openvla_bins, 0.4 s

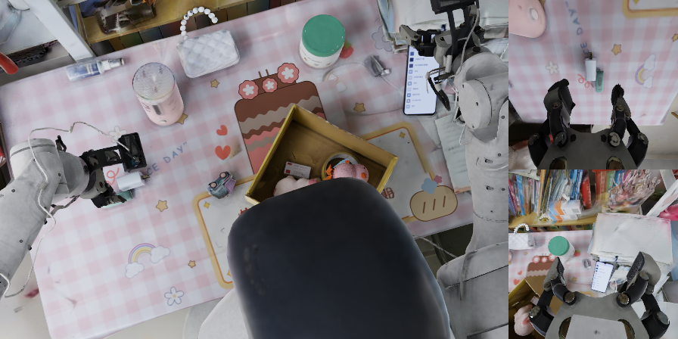R 328 -277 1142, -22 -69 69, 97 -25 5, 120. L -282 22 1251, 29 6 95, 32 94 -16, 71. Camera 1337, 0 -16 -99

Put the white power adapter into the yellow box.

128 128 128 128 128 128 255 136 126 147 126 121 132 110
